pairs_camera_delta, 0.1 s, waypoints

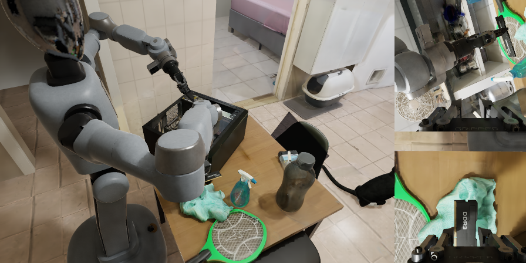R 13 186 968, -3 81 59, -44 -54 72, 33. L -22 -131 980, 50 79 -36, 11 36 93, 25. Camera 973, 0 -75 -66

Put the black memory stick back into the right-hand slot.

R: position x=-11 y=-128 z=-10 rotation rx=+16.4 ry=+1.9 rz=-4.6 grip=-33 | L: position x=+0 y=+1 z=+0 rotation rx=+0.0 ry=+0.1 rz=-0.2 grip=+1
